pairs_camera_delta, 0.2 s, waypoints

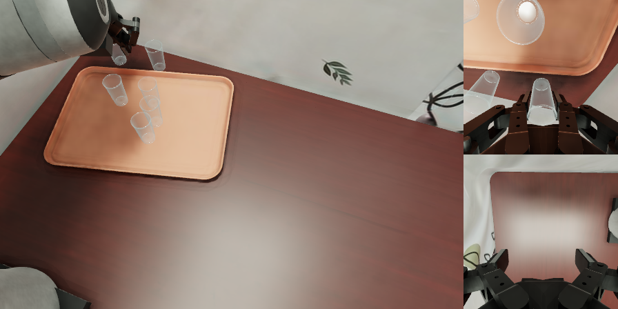R 402 -10 203, 1 48 88, -34 83 -45, 85. L -216 -200 625, 0 14 99, -100 -1 1, 28. Camera 494, -1 -48 -88

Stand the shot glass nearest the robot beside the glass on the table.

L: position x=+4 y=+3 z=+12 rotation rx=-0.5 ry=-0.1 rz=-1.3 grip=-1
